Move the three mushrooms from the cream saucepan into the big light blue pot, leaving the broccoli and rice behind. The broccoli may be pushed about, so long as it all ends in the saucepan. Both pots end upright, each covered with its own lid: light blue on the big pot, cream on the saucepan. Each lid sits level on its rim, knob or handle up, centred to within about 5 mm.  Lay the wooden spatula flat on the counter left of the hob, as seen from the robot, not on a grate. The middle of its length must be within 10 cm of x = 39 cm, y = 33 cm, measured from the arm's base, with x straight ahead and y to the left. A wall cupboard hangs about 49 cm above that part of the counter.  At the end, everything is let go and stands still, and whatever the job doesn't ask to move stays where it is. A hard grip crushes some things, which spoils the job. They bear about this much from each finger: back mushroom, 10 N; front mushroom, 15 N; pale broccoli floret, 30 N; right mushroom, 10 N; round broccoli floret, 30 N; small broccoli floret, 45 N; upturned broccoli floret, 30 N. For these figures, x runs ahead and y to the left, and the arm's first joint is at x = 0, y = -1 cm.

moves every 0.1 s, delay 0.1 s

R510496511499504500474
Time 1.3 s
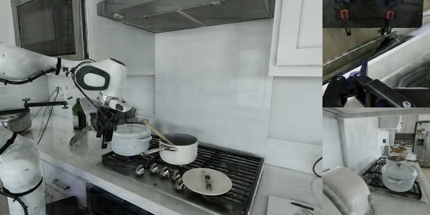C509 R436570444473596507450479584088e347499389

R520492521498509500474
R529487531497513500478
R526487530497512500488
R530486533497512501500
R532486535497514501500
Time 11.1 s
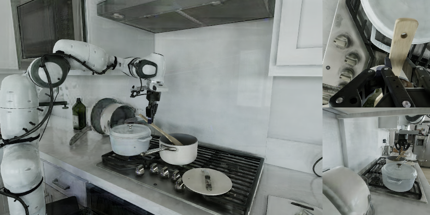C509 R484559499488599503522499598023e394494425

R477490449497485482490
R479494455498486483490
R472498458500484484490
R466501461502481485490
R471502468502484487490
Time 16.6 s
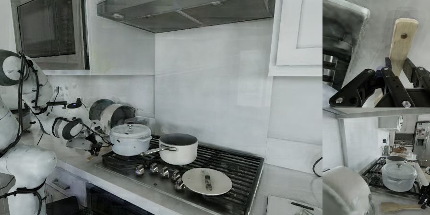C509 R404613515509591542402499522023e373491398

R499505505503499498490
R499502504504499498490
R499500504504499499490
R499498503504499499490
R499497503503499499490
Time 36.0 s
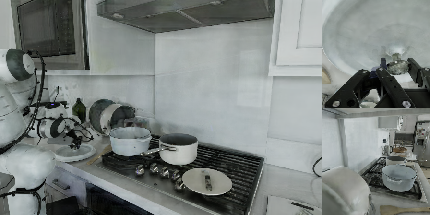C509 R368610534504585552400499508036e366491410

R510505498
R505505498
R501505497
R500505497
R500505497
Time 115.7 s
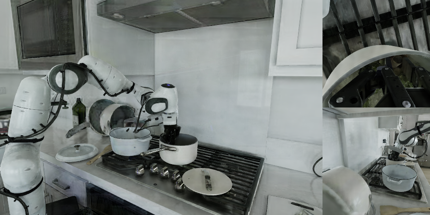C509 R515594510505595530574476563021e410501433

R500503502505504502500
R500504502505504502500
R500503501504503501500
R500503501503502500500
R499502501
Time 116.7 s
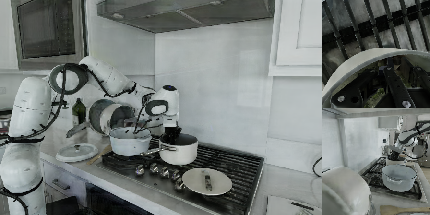C509 R515595512504594535578475558017e411501433

R498500499
R498499499
R498498499
R498497499
R498497499
R498498499
R498498499
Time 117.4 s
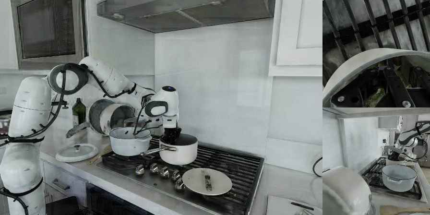C509 R515596512505594535578475558017e411501433

R499499499
hold
hold
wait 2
R500500500499500500493
R500500500499500500493
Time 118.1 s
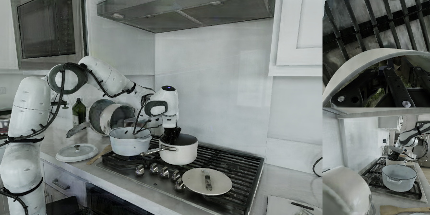C509 R515595511505594535578474558015e410500433

R500500500499500500495
hold
hold
hold
hold
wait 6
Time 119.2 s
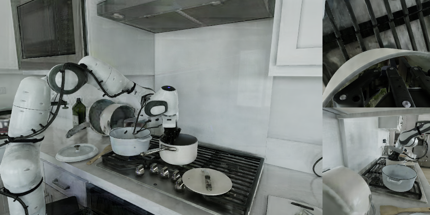C509 R515595511505594535577475558010e410500433

hold
hold
hold
hold
hold
hold
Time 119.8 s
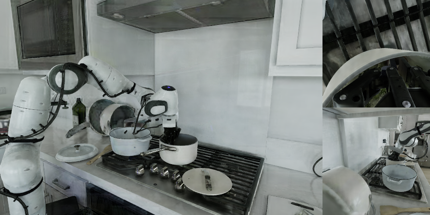C509 R514595511505594534578475558010e410500433

hold
R501500500500500500507
R501500500500500500507
R501500500500500500505
hold
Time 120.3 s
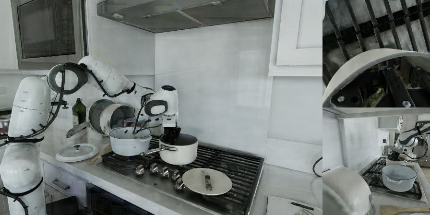C509 R514595511505594534578475558017e410500433

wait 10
R500501500500500500492
R500501500500500500492
R500501500500500500495
hold
hold
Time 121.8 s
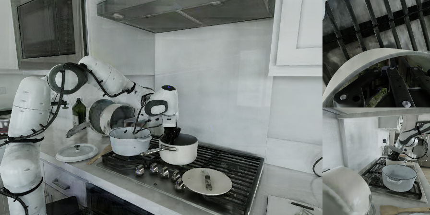C509 R515595511505594534578475558009e410500433

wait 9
R500490496
R499479492
R498462486
R496447481
R495454483
R494467488
R494484492
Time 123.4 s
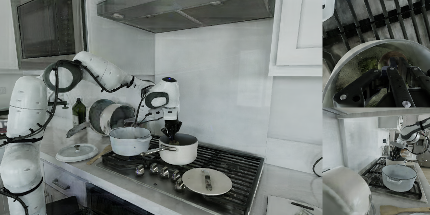C509 R515582507505594535578474558009e407499431

R495495495
R496499496
R496499496
R496499497
R497498497
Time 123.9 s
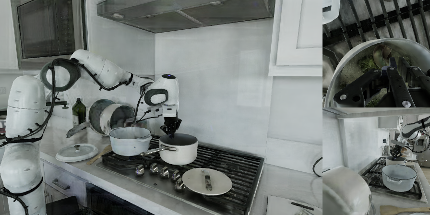C509 R515582507505594534578475558009e406498430

R497498498
R497498498
R497498499
R497499499
hold
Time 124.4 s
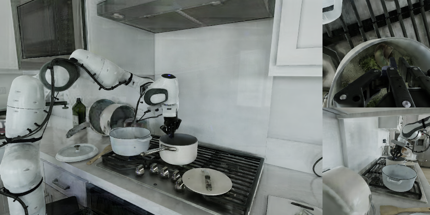C509 R514581506505594534578475558009e406497429

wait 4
R502500501
R502500501
R502500501
R502500501
R502500501
R502500501
R502500501
R502500501
R503504501499504505540
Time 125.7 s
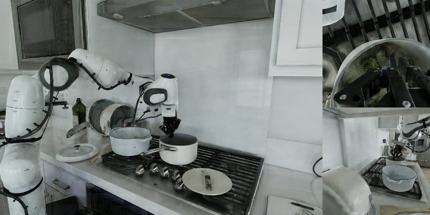C509 R513581506504594534578475558009e406498429

R505508500497508510540
R507512500495512515540
R511515500493513517534
R513516501493513517524
R514515503494512516515
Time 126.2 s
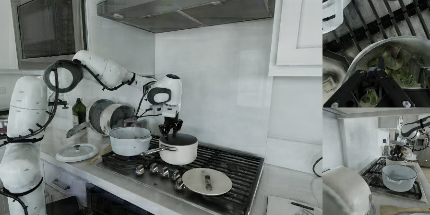C509 R513584504494595530588491547052e410500431

R513513503495510514505
R512511504495509513500
R511509504496509512500
R510509505496509512500
R508506505497507509500
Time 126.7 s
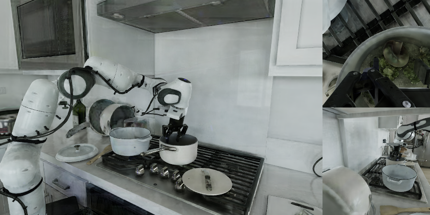C509 R516588504483595524593508535057e419506436

R507504506499504506500
R505501507500502504500
R502500507501500503500
R501499506
R501499506
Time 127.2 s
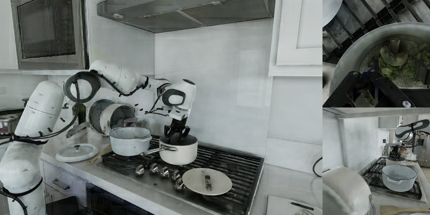C509 R517590504480595523594512532057e422509437

R501500505
R501500505
R500501504
R500500503
R499500501
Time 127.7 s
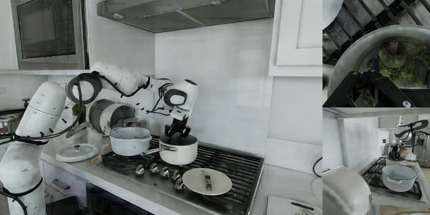C509 R518590505478594524594514532057e424511438

hold
hold
hold
hold
hold
hold
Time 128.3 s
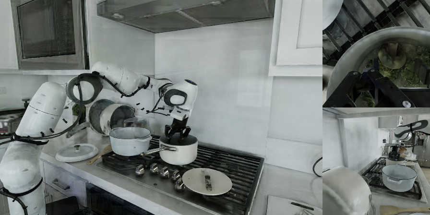C509 R518590505478595524594514532057e424511438

hold
hold
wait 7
R498502500
R497505501
R497508502
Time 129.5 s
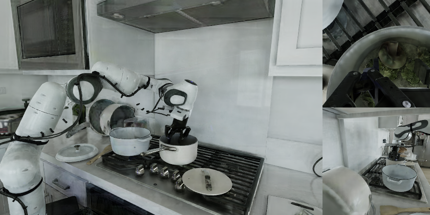C509 R517590505478594524594514532057e424511438

R498508503
R499508504
R501509504
R501510505
R502509504
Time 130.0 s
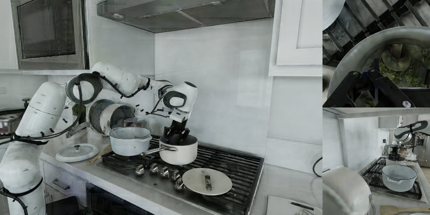C509 R516593505476594524593515533057e424511439

R502509505
R502510505
R502511506
R502509505
R502510506
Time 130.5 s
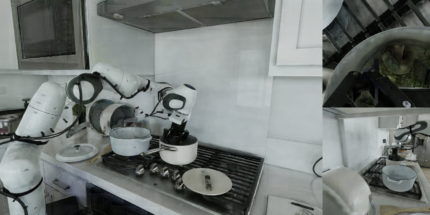C509 R515595506476594524593515532057e423511439

R502510506
R502511506
R503510506
R503511505
R503512506
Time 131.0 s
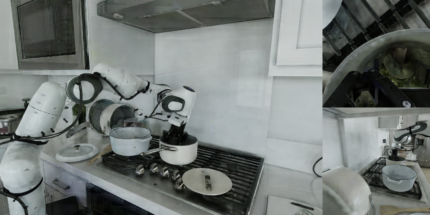C509 R514598506477594524593515532057e423511439

R503513506
R503512506
R503509506
R504507505
R505505505
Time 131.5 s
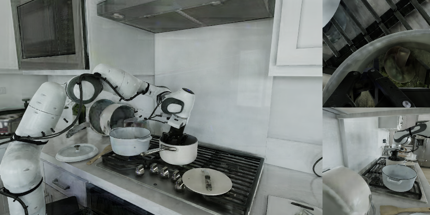C509 R514600507477594524593515532057e423511439

R505504505
R505504505
R504504505
R503504504
R503503502
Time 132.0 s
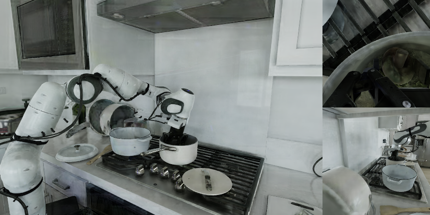C509 R514601508478594524594514532057e423511440

R502502501
hold
hold
R501499500
R501499500
R501499500
R501499500
R501499500
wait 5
R503501500500501498500
R505501500500502497500
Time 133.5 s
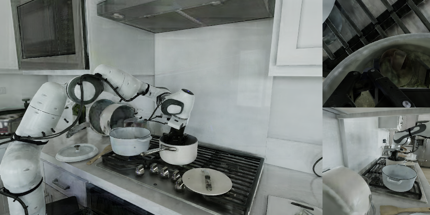C509 R515601508479595524594513532057e423511440

R507502501500503495500
R506503501499504495500
R505504500499504494500
R503504500498504494500
R500503499498504495500
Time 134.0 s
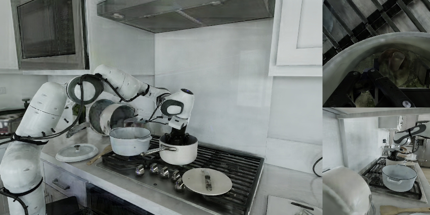C509 R519602509485595527595507530057e423511440

R497502497497503497500
R495501496497503498500
R495500495497503498500
R495499495497503498500
R494499495497503499500
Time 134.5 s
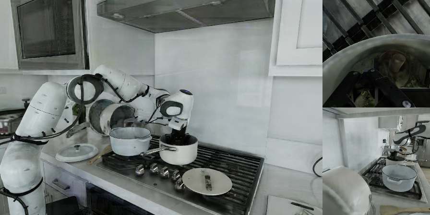C509 R520602510487595527595505529057e423511440

R494499495497502499500
R495498495
R496498496
R498498497
R500500498
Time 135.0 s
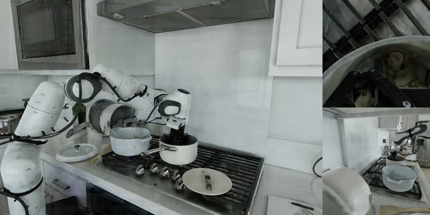C509 R518602509488596525596505527057e421510440

hold
hold
hold
hold
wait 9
R501499501
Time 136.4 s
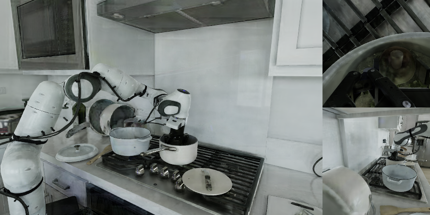C509 R518602508488596524596505527057e421509440

R501499501
R501499501
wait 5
R498500500500499501500
R495500499500499502500
R493499498500498503500
R491499497500498504500
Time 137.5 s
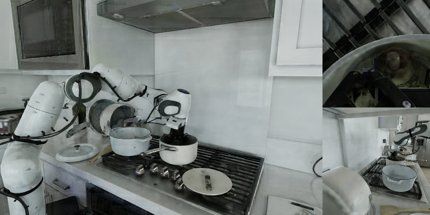C509 R518602509488596524596505528057e421509440

R492499497501498504500
R494498498501498503500
R495498498501499503500
R496498499
R496498499
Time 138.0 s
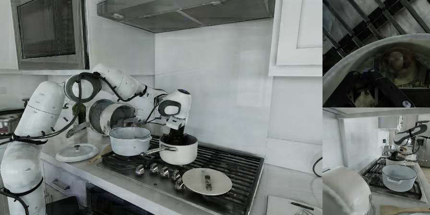C509 R517602508486596524596507529057e421510440

R496498499
R497498500
R498499501
R498499501
hold
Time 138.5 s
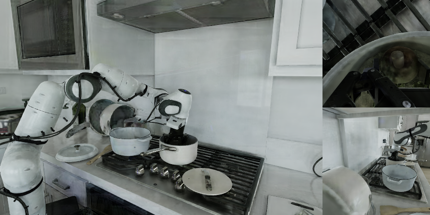C509 R516602508484596524595508529057e422510440

hold
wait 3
R502501501
R504501501
R506500502500500499500
R508500502
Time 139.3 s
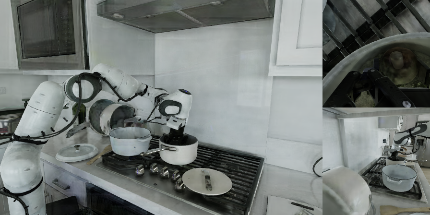C509 R516602508484596525595509529057e422510440

R506500502
R505500501
R503500500
R502500500
R502500500500500499494
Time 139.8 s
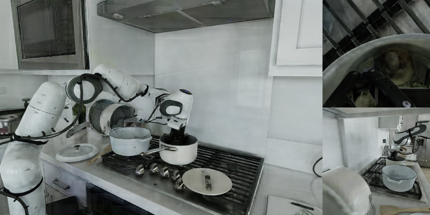C509 R518602509484596525595508529057e423511440

R502499500500500499494
hold
hold
hold
hold
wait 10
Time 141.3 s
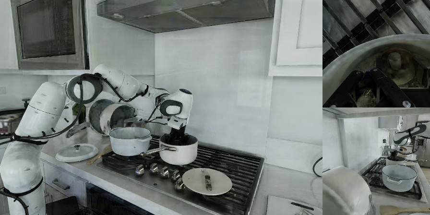C509 R518602509485596525595507529051e423511440

hold
R499501499499500500507
R499501499499500500507
R499501499499500500505
hold
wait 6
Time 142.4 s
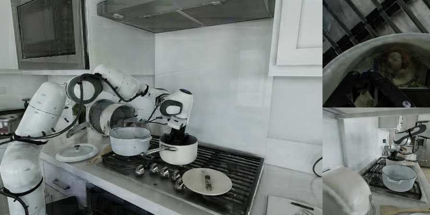C509 R518602509485596525595507529058e423511440

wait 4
R499500500500501500492
R499500500500501500492
R499500500500501500494
hold
hold
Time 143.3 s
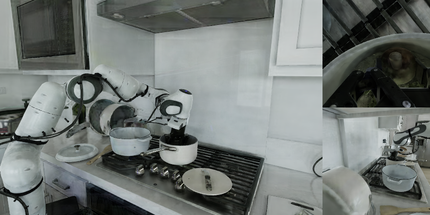C509 R518602509485596524595507529050e423511440

hold
hold
hold
hold
hold
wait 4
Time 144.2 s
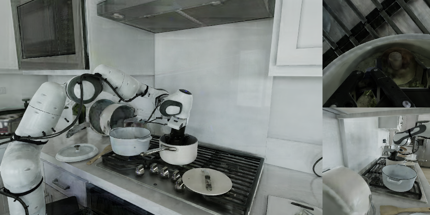C509 R518602509486596524596507529050e422511440

hold
R500499500500500500507
R500499500500500500507
R500500500500500501505
hold
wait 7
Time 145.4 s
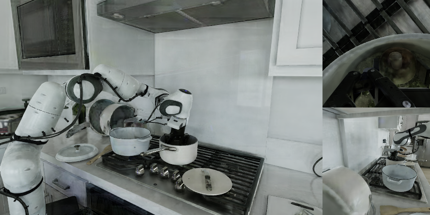C509 R518602509485596524596507529057e422510440

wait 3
R502499501
R502499501
R502500501
hold
hold
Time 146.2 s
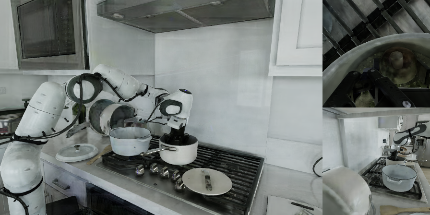C509 R518602509485596524595508529057e422511440

hold
hold
hold
hold
hold
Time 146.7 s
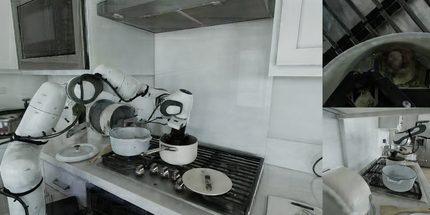C509 R518602509485596524595508529057e423511440

hold
R499499501501500500493
R499499501501500500493
R499499501501500500495
hold
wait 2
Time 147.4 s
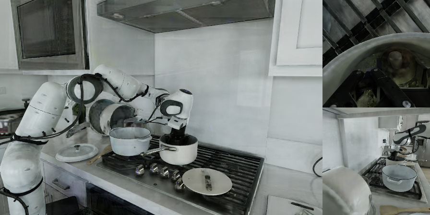C509 R518602509485596524596508528050e423511440

hold
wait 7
R500500499500499499506
R500500499500499499506
hold
hold
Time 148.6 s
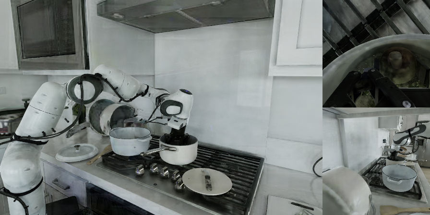C509 R518602509485596525595508529056e423511440

hold
hold
hold
hold
hold
